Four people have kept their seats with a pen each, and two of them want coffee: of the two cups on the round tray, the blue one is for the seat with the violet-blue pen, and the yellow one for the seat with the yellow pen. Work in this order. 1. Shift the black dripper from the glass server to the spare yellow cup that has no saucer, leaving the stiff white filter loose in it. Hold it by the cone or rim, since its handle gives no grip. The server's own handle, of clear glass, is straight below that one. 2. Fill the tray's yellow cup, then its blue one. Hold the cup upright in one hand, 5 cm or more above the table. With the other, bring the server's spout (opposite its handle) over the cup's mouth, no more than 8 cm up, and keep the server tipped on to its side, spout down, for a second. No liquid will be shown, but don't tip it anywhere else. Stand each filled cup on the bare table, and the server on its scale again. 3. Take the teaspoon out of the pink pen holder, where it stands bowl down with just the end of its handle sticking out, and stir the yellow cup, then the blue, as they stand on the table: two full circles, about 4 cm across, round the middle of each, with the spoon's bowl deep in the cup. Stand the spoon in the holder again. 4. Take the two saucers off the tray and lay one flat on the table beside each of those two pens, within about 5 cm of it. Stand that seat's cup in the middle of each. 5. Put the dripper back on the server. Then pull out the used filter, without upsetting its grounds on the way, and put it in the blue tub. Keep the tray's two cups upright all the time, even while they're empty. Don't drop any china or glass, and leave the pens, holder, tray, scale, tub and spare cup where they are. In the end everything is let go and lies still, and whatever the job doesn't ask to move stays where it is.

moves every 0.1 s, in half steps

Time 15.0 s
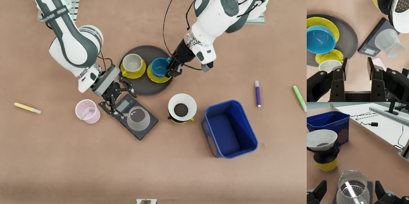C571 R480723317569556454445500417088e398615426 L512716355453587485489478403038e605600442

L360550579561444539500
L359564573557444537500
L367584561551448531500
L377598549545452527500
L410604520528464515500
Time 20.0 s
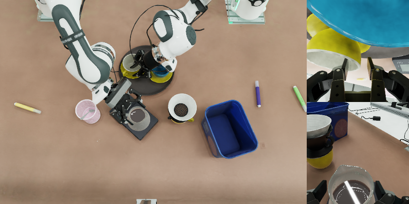C571 R488740312569556454445500417088e407628418 L476750371435576496527518406038e583625421

R500500500502500500460 L502502502500500500462
R500500500502500500460 L502500502500502500463
R500500502502500500460 L502500500500502500478
R500500502502500500460 L500498500500502500493
R500500502502500500460 L500498500500502500493
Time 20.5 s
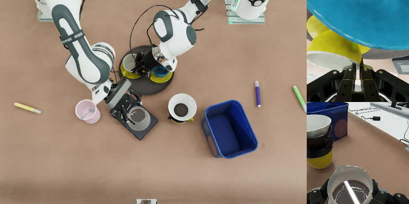C571 R488740312569556454445500417074e407628418 L476750372435576496527519406007e583624421

L500498500500502500493
hold
hold
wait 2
R500468502 L500468498
R500438502 L500436498
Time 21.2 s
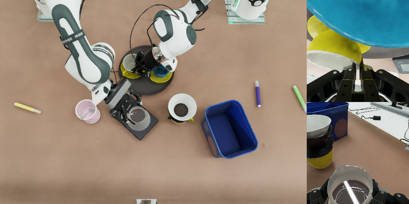C571 R487740312569557455445500416074e406628418 L477749371435576496526518405007e584623422

R504400510500494500490 L504400498
R508366518498488498490 L510374500
R519348550496464496490 L542382495
R526346579496442496490 L570398489
R534366611500422494490 L600434482504498500493
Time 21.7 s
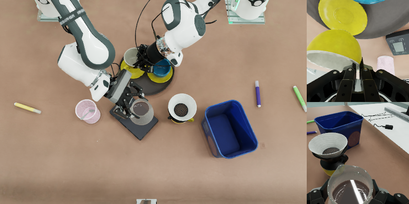C571 R493721317576558469463499407074e401620423 L482730368434575496526517405007e592612429

R535388627502412496490 L615462474506500500493
R533406629502410496490 L621480468508500500493
R532418621500412496490 L619488464
R528430595500430496490 L613486464
R527438565500444494490 L609484464502504502493
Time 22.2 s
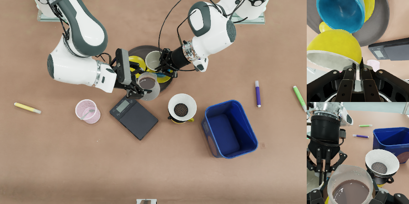C571 R499707340580558514517502401074e395614425 L507728361435576499526521406007e603605433

R521452534498466494490 L591480470
R514464510498482494490 L575478474
R510476496498490494490 L540480485
R508482494500494494490 L512482494
R508482494500494494490 L492484498
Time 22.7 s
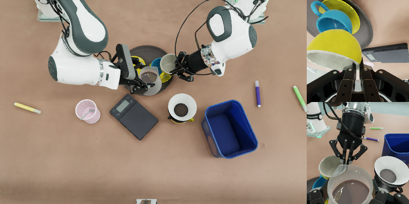C571 R500704344579558522526501403074e395614425 L520727358434575500525522406007e608602434

R508480492500494494490 L484486498
R508480490498496494490 L484486496
R506486492 L484488494
R504492496 L486490494
L490494492
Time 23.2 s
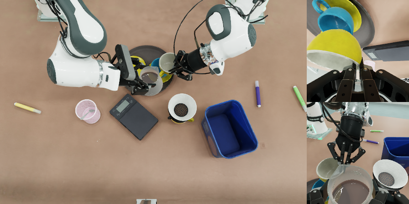C571 R501702343579556523528501404074e395615424 L519725358434575500524521405007e608602435

L496498494
L500502494
L500504496
L500504496
L500504496
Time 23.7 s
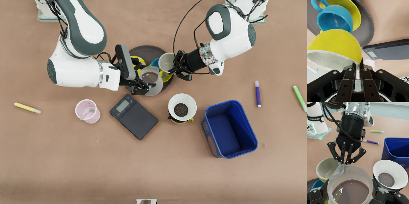C571 R501702343579556523528500404074e395615424 L518725358434575500524521405007e608602435

L500504498
L500504498
L498504500
L498504500
L498504500
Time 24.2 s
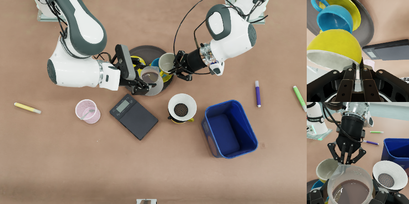C571 R501702343580556523528500404074e395615424 L518725357434575500524521405007e608602435

L498504500
L498504498
L500504498
hold
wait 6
R506496510488500510490
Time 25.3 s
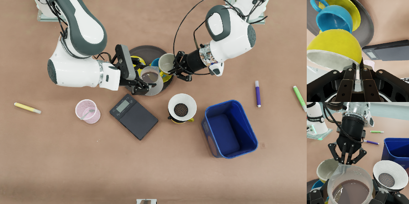C571 R502702343580556523528500404074e395614425 L518725357434575500525521405007e608602434

R512492520474500521490
R521490536459500535490
R525486552449500545490
R527484559443502549490
R525486560443502549490
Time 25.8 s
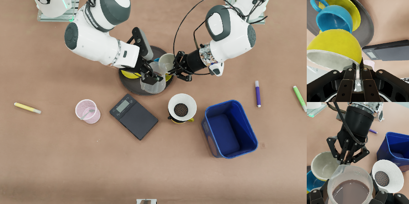C571 R508702348565576505531479407074e399609435 L518725357434575500525521405007e608602434

R519492552441502549490
R513498540441502547490
R509500526441502547490
R508498518441502545490
R510494514439502543490
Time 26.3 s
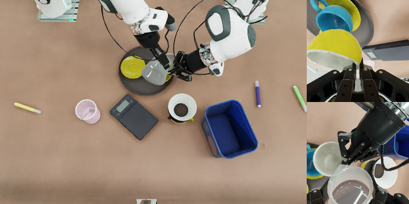C571 R511703357537589473542459419074e404605449 L518725357434575500525521405007e608602434

R514488512437500541490
R520486510437500541490
R524488508437498543490
R526490505437500545490
R530488497435500545490
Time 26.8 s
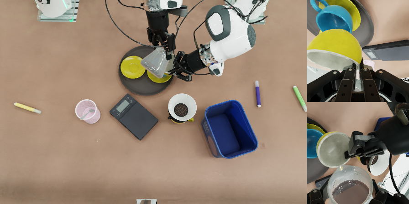C571 R511702363512581443557447437074e410606460 L518725357434575500525521405007e608602434

R536482489443500537490
R538480483449500531490
R534478475462498519490
R527476469472498511490
R521474470480500506490
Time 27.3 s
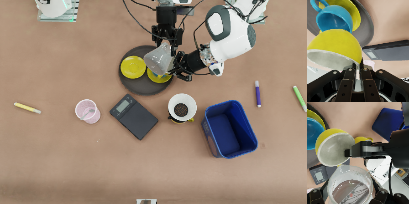C571 R513703364501570429565445447074e418611467 L518725357434575500525521405007e608602434

R517472472482500504490
R518474476484500502490
R520476480484498502490
R518484484488498502490
R512492488492500502490
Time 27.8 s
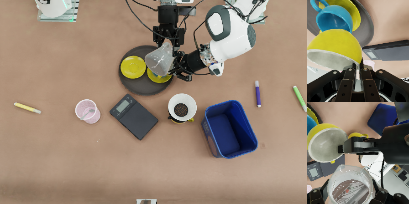C571 R515700362500566425566443451074e419612468 L518725357434575500525521405007e608602434

R508498492
R504502496
R500502498
hold
R496498498
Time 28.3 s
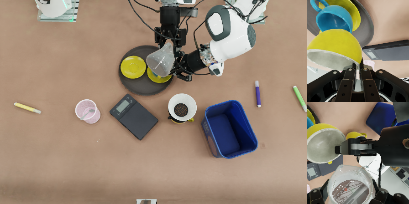C571 R516700361500564423566443452074e420613468 L518725357434575500524521405007e608602434

R496498500
hold
R498500504
R500500506
R500500506
R500500506
R498500506
R498500506
R498500504
R498500504
R494500498514500488490
R490504492528500479490
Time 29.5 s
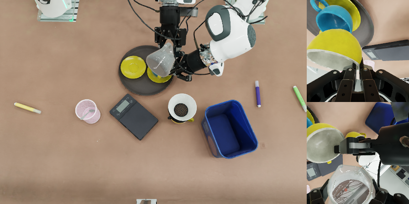C571 R516699361500565424566442451074e420613467 L518725357434575500524521405007e608602434

R484508486547500463490
R476510482561498453490
R472506481569496447490
R470502483569496445490
R472500485569496443490
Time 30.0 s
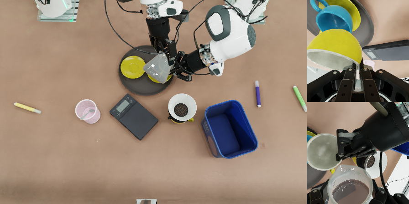C571 R513701356524586455548450428074e408607454 L518725357434575500524521405007e608602434

R478502486567498443490
R478504482567500443490
R477504474567502443490
R469506465567502443490
R467502455569502443490
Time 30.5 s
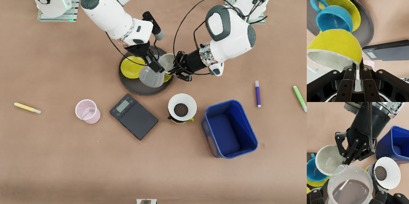C571 R507701353553585491535469411074e398605442 L518726357434575500524521405007e608602434

R473500447567502445490 L470498519500502500493
R481504438565502445490 L443498537500504500493
R497510442555504453490 L405498560500508500493
R509518448545504459490 L379500572500508500493
R521518464529504471490 L363502573498506498493
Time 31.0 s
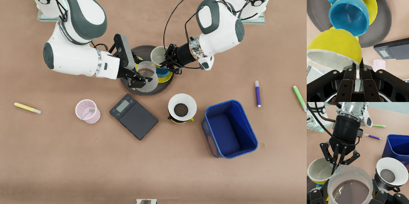C571 R497699346575562521529497404074e391610429 L507724368434575505517521404007e605602436

R530512477518504482490 L355508569498504500493
R532506485510504488490 L353516565498504500493
R530498489506504490490 L353522561500502500493
R522498488506504490490 L353530557500502500493
R516502486506506490490 L351534555500502500493
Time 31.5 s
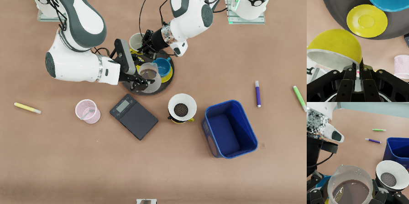C571 R500700345578558523529499404074e392612425 L482724385434575508510520402007e596606437

R512506486506504492490 L349538553500502498493
R508510488504502496490 L347540553500502498493
R502508490 L345542553500502500493
R500504492 L345544553500502500493
R498498496 L351550551498502500493
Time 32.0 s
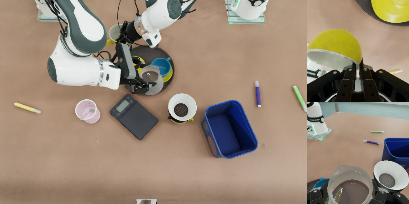C571 R502701343579556523528501404074e393614423 L457729399435575513504520402007e583615435

R498494500 L355556547
R498494504 L387580528498498500493
R498496504 L416600512
R496498504 L448606493
R496498506 L468600483498494500493
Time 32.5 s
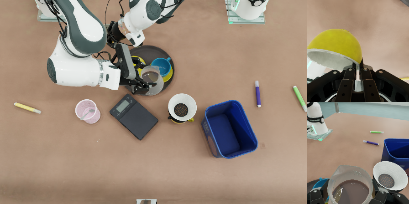C571 R502701343580556523528500404074e393614423 L443741407436576514502520402007e571627434

R496498504 L476578480
R496498504 L478556486
R496498504 L478540490
R496498504 L480534492498496504493
R496500504 L482526492
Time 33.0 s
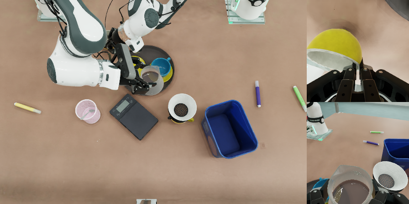C571 R502701343580556523528500404074e393614423 L442750406437576514502519402007e568634432

R496500506 L484522492
R496502506 L486516494500494504493
R496502506 L486514494500494504493
R498502504 L488514496
L490510498
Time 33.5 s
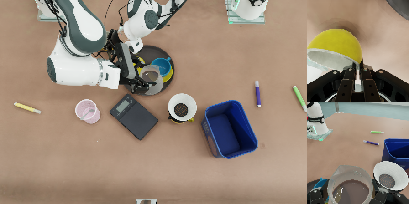C571 R501700343580556524528501404074e393614423 L440752405436576512503519402007e567636430

L494506498
hold
hold
hold
hold
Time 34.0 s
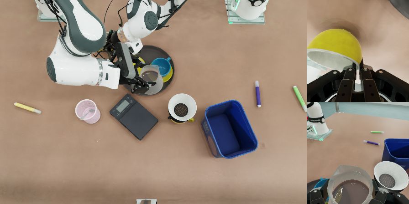C571 R501700344579556524528501404074e393614423 L440752405435575512504519402007e566637430

hold
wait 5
L502498502500502498531
L502498502500502498531
L508466502500502498531
L514436500500502498520
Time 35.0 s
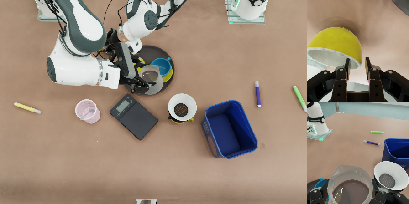C571 R501700344579556524528501404074e393614423 L439751404435575512504519402030e566637430

L536406495500500496508
L560390495500500492500
L616414486502498482500
L662442477501498472500
L695472466501498466500
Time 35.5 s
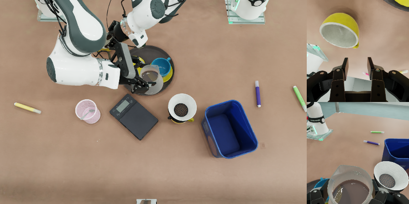C571 R501700344579556524528501404074e393614423 L449733400436576510506517402038e575622435

L709488462501496466500
L709492454501496472500
L703492450502496478500
L693490438502498488500
L685486428502500498500
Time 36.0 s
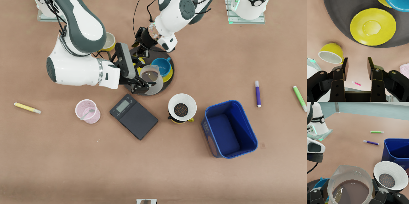C571 R501701343579556523528500404074e393614423 L482731387445583506512515402038e590608439

L674484416502498508500
L664480413504498516500
L646492415504498518500
L632504417504498520500
L583528448502500514500
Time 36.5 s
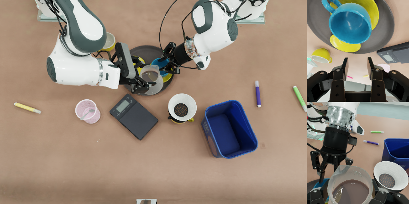C571 R501701344579556523528500404074e393614423 L510730367437577505513517402038e602603436

L538550477502500508500
L504544502
L490536510
L490524506
L494514498
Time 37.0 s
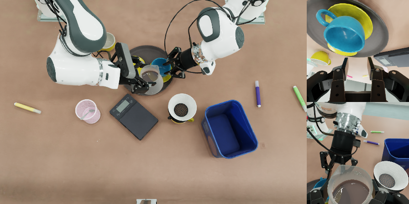C571 R501701344579556523528500404074e393614423 L513735367435576505513518402038e603605433

L494510494
L496510494
L498510496
L498508498
L500504498
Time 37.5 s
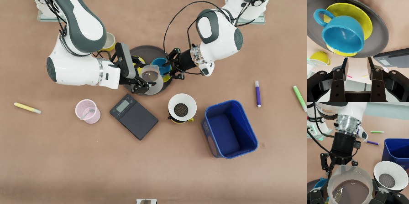C571 R501701344579556523528500404074e393614423 L513736366435576506513518402038e602606431

hold
hold
hold
hold
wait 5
L496518502
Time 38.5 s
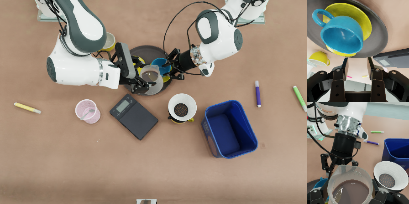C571 R501701344579556523528500404074e393614423 L513736366435576505513518402038e602606431

L490536504
L484556504
L480572502
L476576500
L474574497
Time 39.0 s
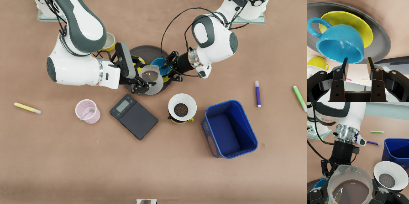C571 R501701344579556523528500404074e393614423 L512743367435576505513518402038e599609428

L478552494
L482532494
L486512494
L490502496
L492500498
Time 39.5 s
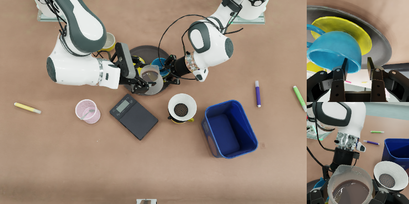C571 R501701344579556523528500404074e393614423 L510750366435576506513518402038e596613424

L494502500
L494502500
L496502500
hold
L502504496
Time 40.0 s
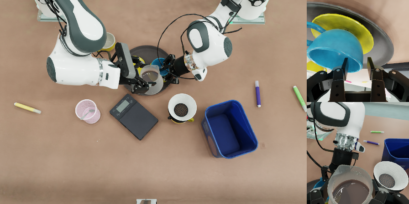C571 R501701344579556523528500404074e393614423 L509750367435576505513518402038e596613424

L502502496
hold
hold
hold
hold
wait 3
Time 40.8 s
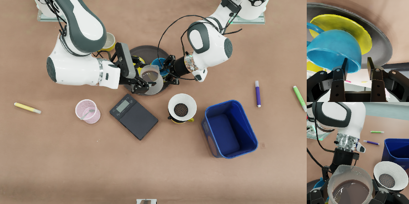C571 R501701344579556523528500404074e393614423 L509750366435576505513518402038e596614423

L502500502502502500462
L502500502502502500462
L500500502502502500463
L500500502502502500478
L502500502502502500491
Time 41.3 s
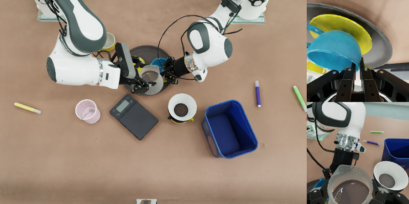C571 R501700344579556523528500404074e393614423 L509750366435576505513518402009e596614423

L500500502502502500491
L500500502502502500491
hold
hold
hold
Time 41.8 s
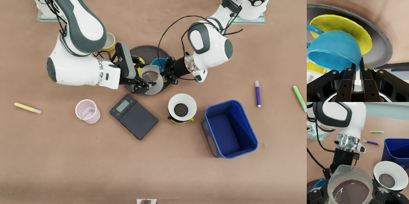C571 R501701343579556523528500404074e393614423 L509750366435575506512518402009e596614423

hold
L500474502
L502448502
L508416494500494500491
L516388488500490502491
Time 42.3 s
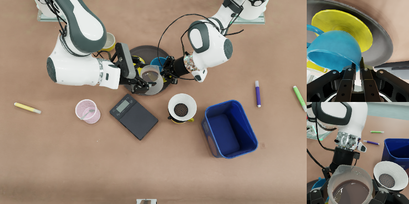C571 R501701343579556523528500404074e393614423 L508746365435576507512520403009e597612424

R498526498 L537382473500482502491
R498552496 L561392465502476502491
R498550496 L571420467504476502491
R500536498 L571446473504478502491
R502516498 L552466487502486502491
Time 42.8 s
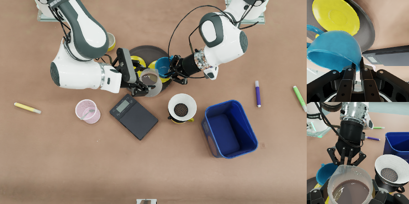C571 R501708343578557524527503404074e394616421 L516733357434575500524521405009e603606430

R502498498496498494490 L530476499502490500491
R502490498494498494490 L512478508
R502490500494498494490 L506476510
R502492500496500494490 L504476510
R500494502 L504476510
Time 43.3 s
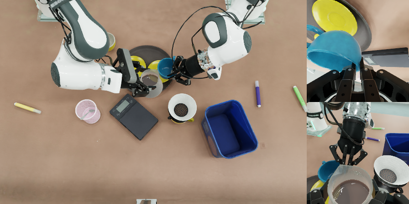C571 R501707343579557523528500404074e394617421 L518733356434575499527523406009e604605431

R500496502 L504478510
R496498504 L504482510
R494500504 L502490506
R494502504 L502496502
R494500506
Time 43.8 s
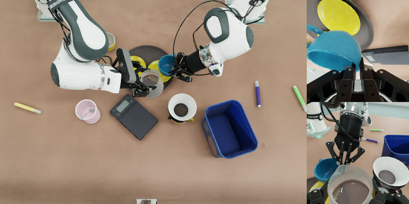C571 R502707342580555523528500404074e394617421 L519730358434575499527522406009e606603434

R496500506 L498506496
R498498504 L498506494
R498496504 L496504494
R498494502 L496504494
R498496502 L496504494
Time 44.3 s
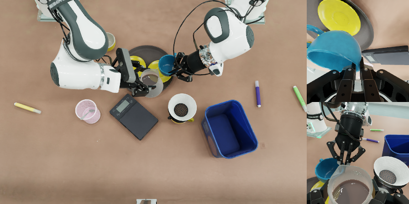C571 R501707343580555523527500404074e393616421 L519730358434575499527522406009e606603434

L496504494
L496504494
L496504494
L496504496
L496504496
L496504496
L496504496
